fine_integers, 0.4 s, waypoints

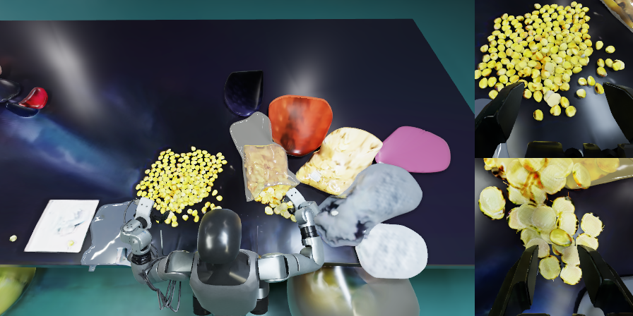R 290 -268 52, 38 21 -90, 56 -83 4, 39. L 222 288 171, 76 -28 -59, -34 -94 1, 82. Camera -124 -47 1127, 53 3 -85, 5 -100 -1
29042,-26795,5194,-28430,-8855,-6597,3926,22202,28767,17150,26194,-4524,13283,8180

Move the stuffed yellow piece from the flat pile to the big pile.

29512,-26819,4219,-26051,-16330,-4759,3844,22198,28780,17154,26203,-4526,13285,8180
